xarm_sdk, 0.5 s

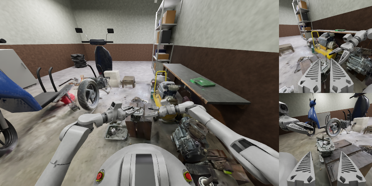R 549 -51 121, 25 87 -41, 92 -34 -16, 118. L 508 75 205, 68 -64 -36, -69 -73 0, 39. Base. Camera 37 26 663, 84 0 -54, 0 -100 0
right.set_servo_cartesian([549.3, -50.8, 121.0, -158.7, -63.6, 50.3])
right.set_gripper_position(839)
left.set_servo_cartesian([508.0, 74.7, 204.6, -179.2, -69.0, -44.1])
left.set_gripper_position(278)
base.move(0.0, 0.0, 0.0)

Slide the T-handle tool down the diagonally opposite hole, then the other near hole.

right.set_servo_cartesian([546.8, -57.2, 124.1, -157.8, -63.7, 49.5])
right.set_gripper_position(850)
left.set_servo_cartesian([504.6, 77.8, 212.5, -179.1, -69.0, -44.2])
left.set_gripper_position(281)
base.move(-0.2, 0.1, 0.0)
